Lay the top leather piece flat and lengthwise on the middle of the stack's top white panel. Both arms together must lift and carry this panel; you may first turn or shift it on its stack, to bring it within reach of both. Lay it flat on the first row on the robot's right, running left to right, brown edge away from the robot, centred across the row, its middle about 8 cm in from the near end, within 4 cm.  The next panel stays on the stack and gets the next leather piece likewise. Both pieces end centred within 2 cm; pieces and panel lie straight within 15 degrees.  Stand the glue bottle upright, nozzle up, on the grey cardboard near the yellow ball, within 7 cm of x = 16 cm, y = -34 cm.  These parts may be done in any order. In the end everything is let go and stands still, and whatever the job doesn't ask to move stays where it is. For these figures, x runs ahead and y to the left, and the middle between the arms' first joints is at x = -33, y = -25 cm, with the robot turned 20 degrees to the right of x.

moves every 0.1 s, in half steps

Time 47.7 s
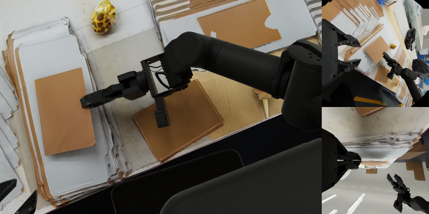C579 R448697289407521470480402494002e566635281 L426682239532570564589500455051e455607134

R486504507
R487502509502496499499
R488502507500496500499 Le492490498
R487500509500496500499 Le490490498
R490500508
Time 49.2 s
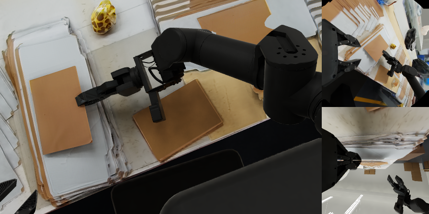C579 R445698290409522466479403492002e555630283 L426682239532570564589500455051e454606133

R500510500500504498499
R500520502501506494499
R502516499503504488514
R502508499506502483511
R512500503507500479516
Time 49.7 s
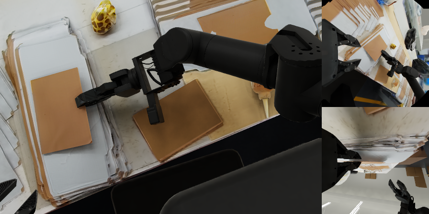C579 R445702290411533470469406489011e561631285 L426682239532570564589500455051e454606133

R516492504508500477511
R522490510507500481511
R528488513505500487507
R539492516502502492500
R549490518
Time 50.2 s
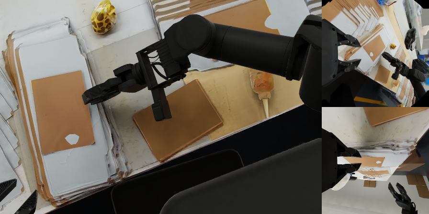C579 R452699293416546471457411485023e574629289 L426682239532570564589500455051e454606133

R566464525505504489500
R576436525508508477500
R580414526512510478500
R585418523512508478500
R579440516509506482510
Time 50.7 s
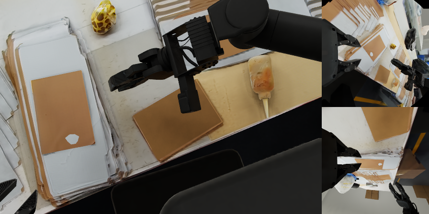C579 R470686298424562480441421482024e596624291 L426682239532570564589500455051e454606133

R569458511508506484510
R569470505508506484507
R545478503504504491500
R547486501504504491512
R564490501506506485512
